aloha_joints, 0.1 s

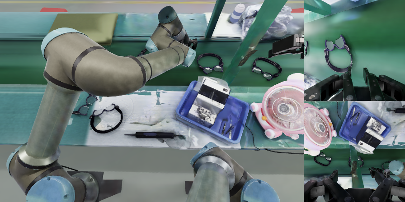R joints 44 -127 111 -96 -71 -41, 373 -371 423, 48 -1 -88, 1 100 0, 87. L joints 51 -39 66 -145 -109 -41, 721 -208 87, 15 -52 -84, 7 86 -51, 31. Camera 53 2 741, 46 1 -89, 1 -100 -1
[0.898, -0.681, 1.151, -2.529, -1.897, -0.716, 0.35, 0.775, -2.221, 1.942, -1.675, -1.231, -0.715, 0.99]

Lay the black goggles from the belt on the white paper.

[0.898, -0.612, 1.045, -2.487, -1.918, -0.724, 0.31, 0.775, -2.221, 1.942, -1.675, -1.231, -0.715, 0.99]
